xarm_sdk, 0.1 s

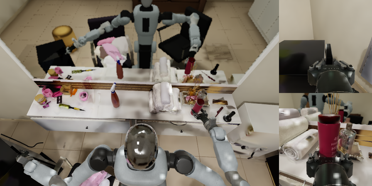R 471 -440 87, 88 25 -40, 28 -96 0, 62. L 101 1025 -82, 44 82 -37, 88 -47 0, 20. Camera -175 -5 1260, 56 3 -83, 5 -100 -1
right.set_servo_cartesian([471.0, -440.5, 87.0, -179.5, -66.5, 15.6])
right.set_gripper_position(516)
left.set_servo_cartesian([100.9, 1024.7, -82.4, 179.9, -68.5, 62.1])
left.set_gripper_position(169)

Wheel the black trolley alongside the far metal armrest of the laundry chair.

right.set_servo_cartesian([472.5, -438.2, 112.7, -180.0, -67.4, 16.4])
right.set_gripper_position(171)
left.set_servo_cartesian([101.9, 995.4, -82.4, 179.2, -68.2, 63.7])
left.set_gripper_position(0)
